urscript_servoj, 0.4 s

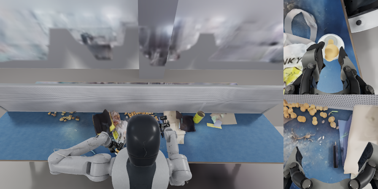R joints -90 -80 92 -127 -76 -3 63, 453 -231 205, 81 14 -57, 16 -99 -2, 121. L joints 53 -6 -25 -126 71 -53 -13, 189 237 118, -15 -42 -89, -94 33 1, 27. Camera -107 -5 1295, 67 0 -75, 1 -100 0
servoj([-1.5639, -1.3936, 1.5985, -2.2224, -1.3346, -0.0461, 1.1061]) # right
rq_move(0) # right
servoj([0.9336, -0.1096, -0.4427, -2.1917, 1.2317, -0.9235, -0.2334]) # left
rq_move(198) # left

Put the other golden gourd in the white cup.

servoj([0.9516, -0.0924, -0.4255, -2.2792, 1.2430, -0.8298, -0.3691]) # left
rq_move(220) # left
